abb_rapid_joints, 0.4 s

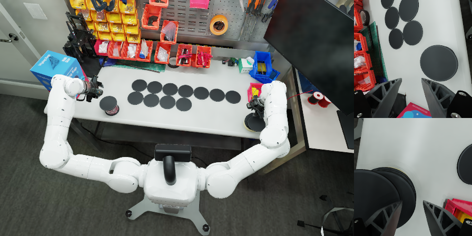R joints -137 37 117 -59 30 -22 73, 484 -492 84, 12 1 -99, 97 20 12, 32. L joints -71 -16 58 -80 -19 -19 -72, 495 448 222, 50 -17 -85, -80 27 -53, 31. Camera -194 -13 1202, 48 1 -88, 5 -100 2
T_ROB_R: MoveAbsJ [-137.4,36.9,117.3,-59.3,29.6,-21.8,72.5], vmax, fine, tool0;
T_ROB_R: g_MoveTo 32.4;
T_ROB_L: MoveAbsJ [-71.4,-16.0,57.8,-80.3,-18.8,-19.2,-71.7], vmax, fine, tool0;
T_ROB_L: g_MoveTo 31.4;

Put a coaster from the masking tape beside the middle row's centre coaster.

T_ROB_R: MoveAbsJ [-105.9,12.0,107.6,-83.0,11.0,-15.1,71.7], vmax, fine, tool0;
T_ROB_R: g_MoveTo 31.7;
T_ROB_L: g_MoveTo 32.0;
